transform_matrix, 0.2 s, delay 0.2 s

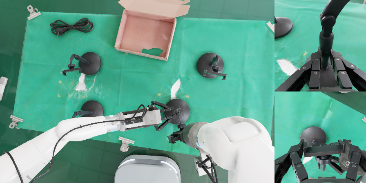R 359 -222 197, -10 16 -98, -31 93 18, 75. L 430 -204 97, 15 -85 -50, -98 -18 0, 16. Camera 454 -192 969, 6 18 -98, 2 -98 -18
right matrix: -0.946 -0.310 -0.097 0.359 -0.322 0.934 0.155 -0.222 0.042 0.178 -0.983 0.197; gripper: 0.075
left matrix: 0.089 -0.984 0.154 0.430 -0.490 -0.178 -0.854 -0.204 0.867 0.000 -0.498 0.097; gripper: 0.016

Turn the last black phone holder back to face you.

right matrix: -0.995 -0.086 -0.046 0.362 -0.093 0.980 0.179 -0.208 0.030 0.182 -0.983 0.200; gripper: 0.056
left matrix: 0.083 -0.987 0.140 0.436 -0.498 -0.163 -0.852 -0.208 0.864 0.001 -0.504 0.099; gripper: 0.010
